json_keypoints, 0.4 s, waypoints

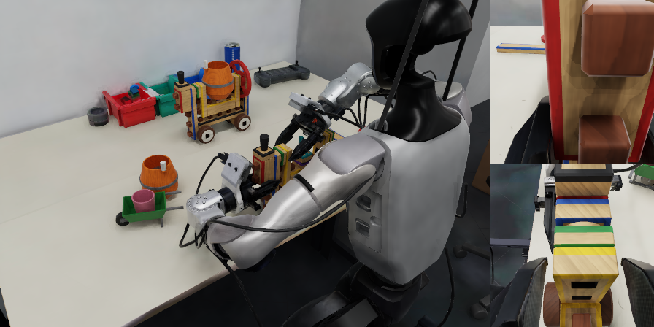R 213 78 157, -1 85 -52, 100 1 0, 44. L 211 118 104, 2 -100 1, -100 -2 0, 31. Camera -325 574 625, 67 -49 -57, -59 -81 0
{"right": {"points": [213.5, -24.6, 219.7, 180.7, 77.6, 157.2, 244.9, 78.2, 157.4]}, "left": {"points": [208.5, 237.6, 103.2, 185.8, 117.0, 104.4, 237.0, 118.3, 104.6]}}

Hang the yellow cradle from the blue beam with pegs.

{"right": {"points": [215.0, -25.4, 221.7, 181.4, 76.9, 159.2, 247.0, 77.7, 159.7]}, "left": {"points": [208.4, 236.7, 102.4, 200.7, 116.6, 104.1, 220.6, 116.9, 104.2]}}
